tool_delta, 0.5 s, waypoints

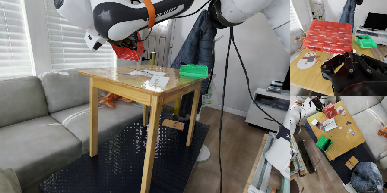R -51 13 703, 46 33 82, 88 -9 -46, 11. Camera 146, 2 32 95, 100 -7 0

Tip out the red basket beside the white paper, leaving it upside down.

R491435527533508489489
